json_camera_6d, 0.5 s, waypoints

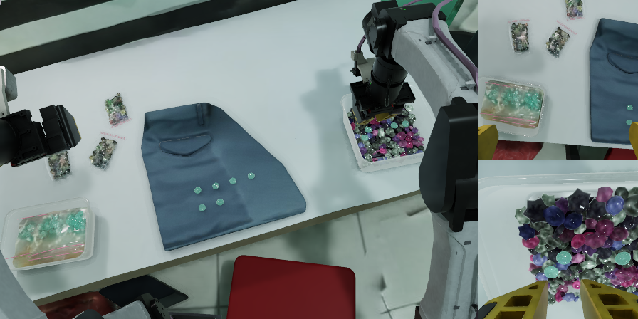R 274 -87 737, 12 45 88, 98 -19 -4, 23. L -305 -21 529, -5 1 100, 94 -34 5, 94. Camera 725, -12 -45 -88
{"right": {"position": [0.274, -0.087, 0.737], "rotation": [-0.154, -0.872, 0.465, 0.981, -0.193, -0.036], "gripper": 0.023}, "left": {"position": [-0.305, -0.021, 0.529], "rotation": [-0.338, -0.941, -0.003, 0.940, -0.338, 0.050], "gripper": 0.094}}

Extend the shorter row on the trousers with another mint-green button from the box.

{"right": {"position": [0.280, -0.068, 0.772], "rotation": [-0.158, -0.865, 0.477, 0.979, -0.202, -0.041], "gripper": 0.023}, "left": {"position": [-0.305, -0.021, 0.529], "rotation": [-0.339, -0.941, -0.003, 0.940, -0.339, 0.050], "gripper": 0.094}}
